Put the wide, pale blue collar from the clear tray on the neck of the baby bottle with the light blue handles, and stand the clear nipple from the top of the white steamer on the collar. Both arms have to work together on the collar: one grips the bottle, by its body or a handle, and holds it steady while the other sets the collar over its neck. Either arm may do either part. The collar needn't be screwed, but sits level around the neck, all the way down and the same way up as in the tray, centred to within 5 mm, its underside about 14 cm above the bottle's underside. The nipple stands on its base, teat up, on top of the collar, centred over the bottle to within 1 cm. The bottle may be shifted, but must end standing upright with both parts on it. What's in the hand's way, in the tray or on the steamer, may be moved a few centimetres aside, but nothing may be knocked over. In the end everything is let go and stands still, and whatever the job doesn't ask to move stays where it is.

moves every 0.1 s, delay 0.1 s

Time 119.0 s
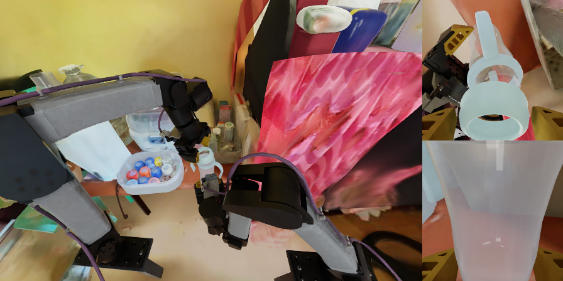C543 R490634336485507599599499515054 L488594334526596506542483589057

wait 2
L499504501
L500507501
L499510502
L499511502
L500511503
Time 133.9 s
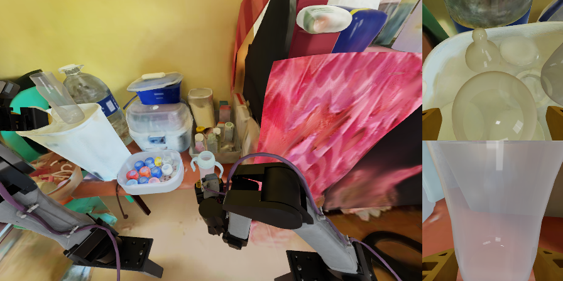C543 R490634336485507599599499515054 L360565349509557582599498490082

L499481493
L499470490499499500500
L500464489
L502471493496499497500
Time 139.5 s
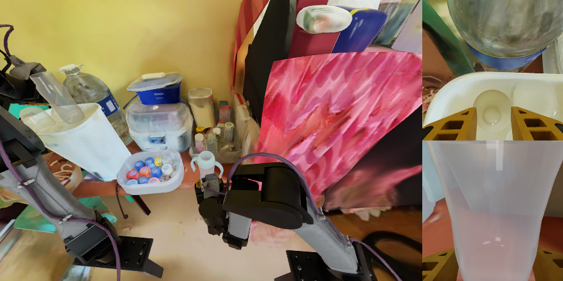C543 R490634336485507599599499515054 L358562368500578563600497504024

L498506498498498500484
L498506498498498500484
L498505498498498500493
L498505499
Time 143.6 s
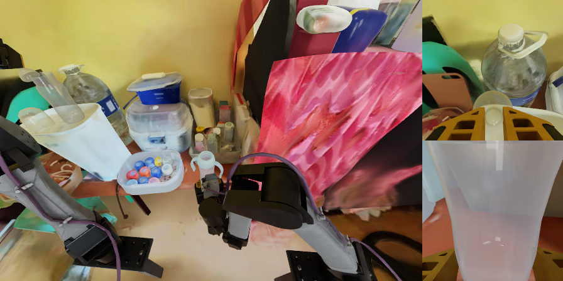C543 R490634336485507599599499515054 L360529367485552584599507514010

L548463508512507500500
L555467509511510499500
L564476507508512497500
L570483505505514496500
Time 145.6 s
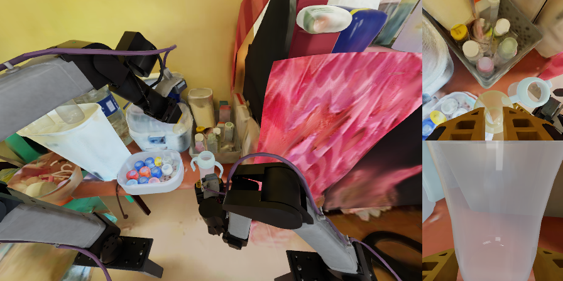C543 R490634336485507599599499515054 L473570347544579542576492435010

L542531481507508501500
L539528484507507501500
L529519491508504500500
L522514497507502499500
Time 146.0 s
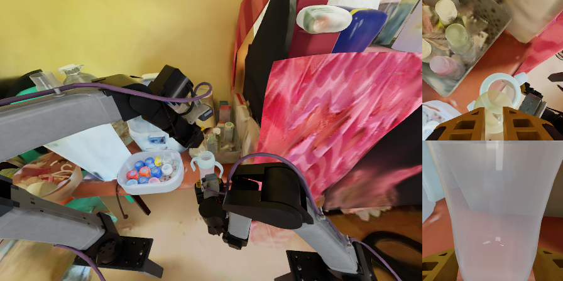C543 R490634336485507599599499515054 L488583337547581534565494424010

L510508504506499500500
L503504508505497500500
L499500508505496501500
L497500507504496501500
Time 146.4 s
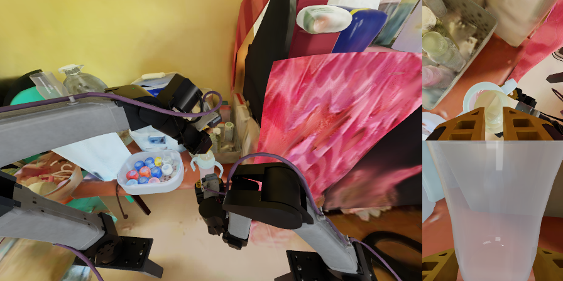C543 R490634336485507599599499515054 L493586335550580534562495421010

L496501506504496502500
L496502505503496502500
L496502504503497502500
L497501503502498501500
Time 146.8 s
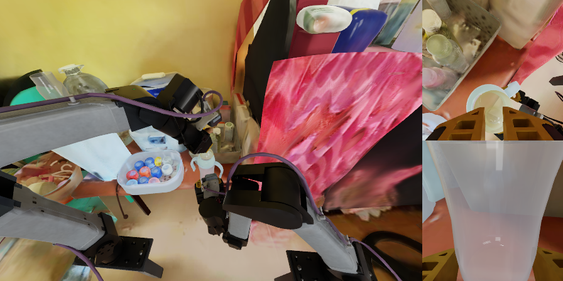C543 R490634336485507599599499515054 L493586336549579537563497422010

L498500502
hold
hold
L500498499
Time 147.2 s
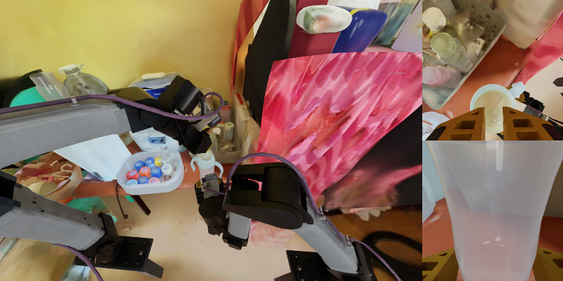C543 R490634336485507599599499515054 L492587337547579538564499423010

L500498499
L500498499
L500498499
L500498499
L500498499
L500498499
L500498499
L500498499
hold
L500498499
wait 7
L500503500
L500507501
L500509501
L500510501
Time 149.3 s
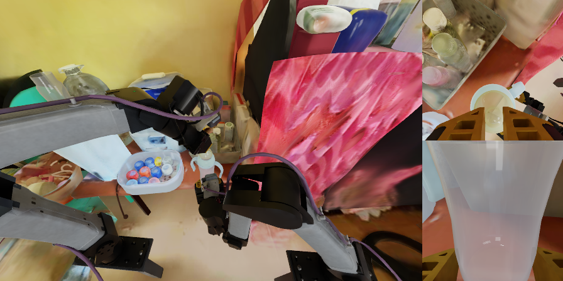C543 R490634336485507599599499515054 L492587337547579538564499423010

L500508502
L501506502
L501506502
L501506502
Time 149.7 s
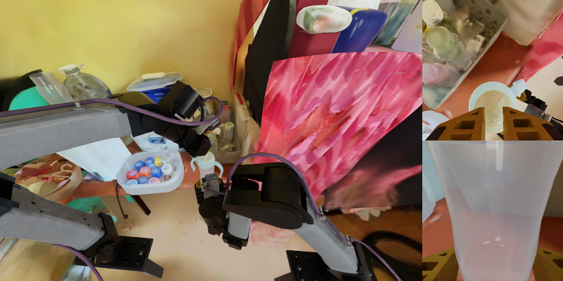C543 R490634336485507599599499515054 L492589337547580538564499423010

L501505502
L501503502
L501503502
L500503502
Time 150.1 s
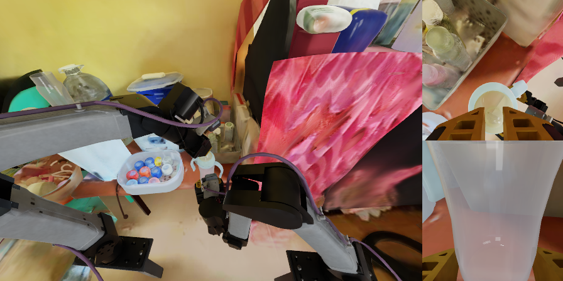C543 R490634336485507599599499515054 L492590337547579539564499423010

L500503501
L500503501
L500503500
L500503501
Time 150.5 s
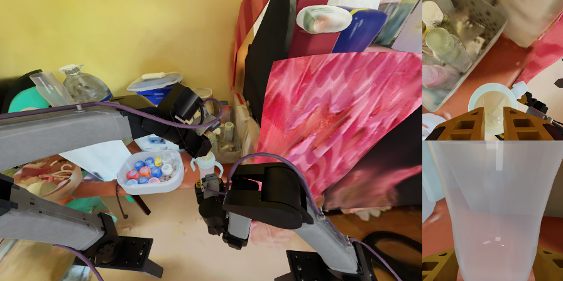C543 R490634336485507599599499515054 L492590337548579539564499423011

L500503500
L500502500
L500502500
L500502500
L500502500
L500502500
L500502500
L500502499
L500502499
L500502500
hold
L500502500
L500502499
L500502499
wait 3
L500502500499500500530
L500502500499500500530
L500500500500500500518
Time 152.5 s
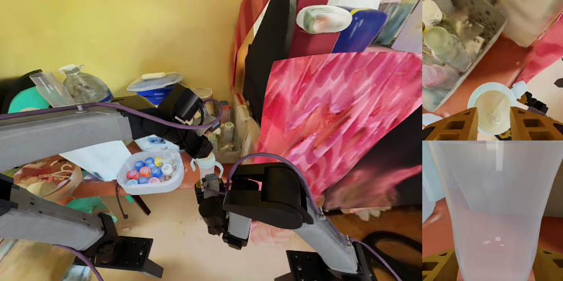C543 R490634336485507599599499515054 L492591337548579538564499423031

L501497500
L501496500
L500496501
R500500500500499500532 L497489499
R500500500500499500532 L495483497
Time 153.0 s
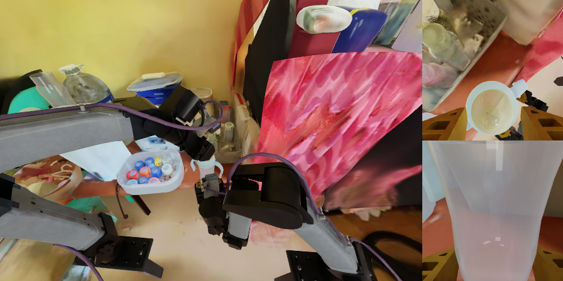C543 R490634336485507599599499515060 L492592337547580538564498423040

R500500500500500500519 L492476494
L490469493
R502500492 L486457489
R503500486 L481449484
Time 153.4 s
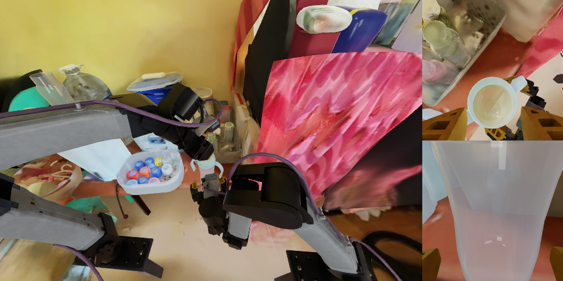C543 R489634336485507599599499516085 L491589336546581537564498423040

R505499480 L477446481
R506497476 L475447479
R510493470501503502500 L477460481
R513490465501505504500 L480471484
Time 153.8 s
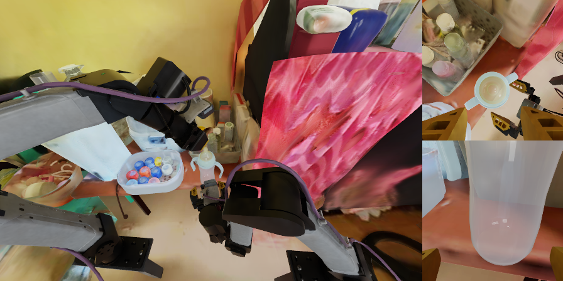C543 R489636330481509598598495520085 L487574332549578539564498423040

R514483460501505505500 L484484488
R515479458501506505500 L488488491
R516480467501507503500 L491489493
R517484476501508502500 L493488495
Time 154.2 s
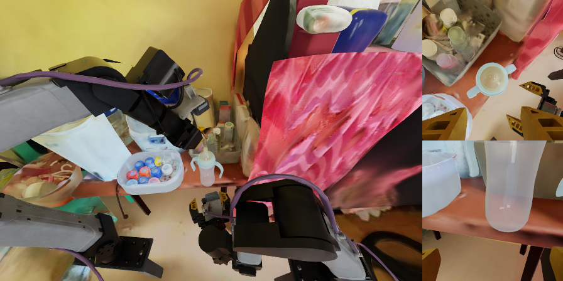C543 R490631316478508597597498523085 L484572330547580537564498423040

R517493490501509500500 L494486496
R516499497501508498500 L495486497
R514501501501507498500 L496487497
R512499500501506498500 L497491498
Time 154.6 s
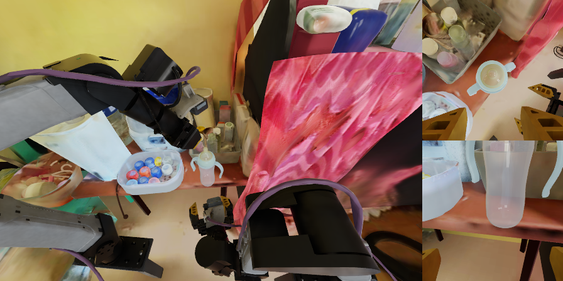C543 R491629312480508598598500520085 L483570329547580538564498423040

R510498500501505499500 L498497499
R510497500502505499500
R507497500501504500500 L500502501
R505498500 L501502501
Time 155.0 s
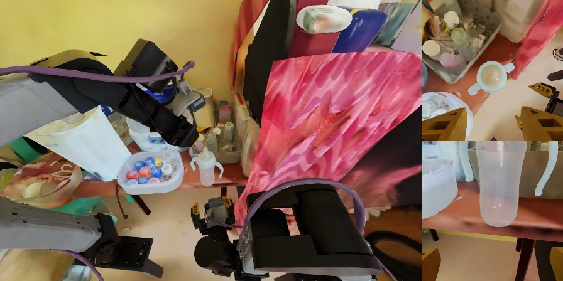C543 R493629312483508598599499517085 L483568328548579538564498423040

R502498500
hold
hold
hold
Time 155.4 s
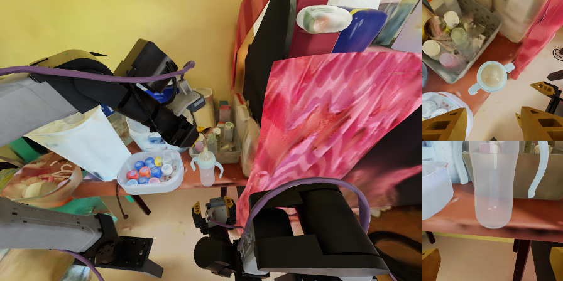C543 R494628312485507599599499515085 L483568328548579538564498423040

hold
hold
hold
hold
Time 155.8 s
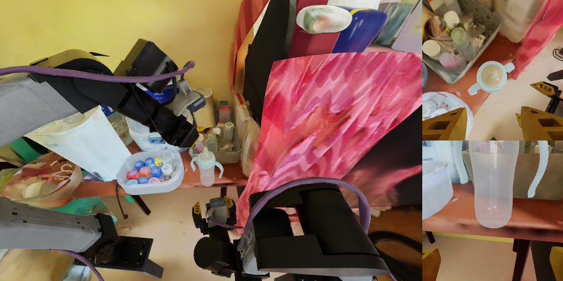C543 R494628312485507599599499515085 L483568328548579538564498423040

hold
hold
hold
hold
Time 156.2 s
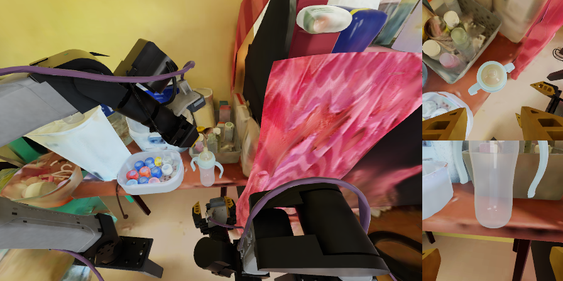C543 R494628312485507599599499515085 L483568328548579538564498423040

hold
hold
hold
hold
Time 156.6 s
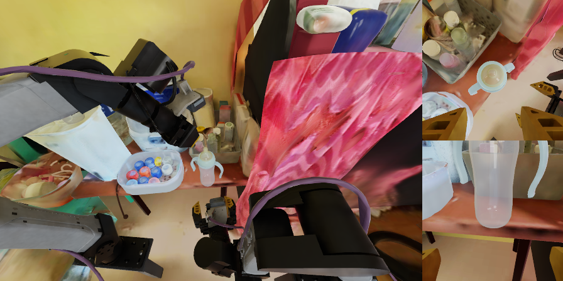C543 R494628312485507599599499515085 L483568328548579538564498423040

done
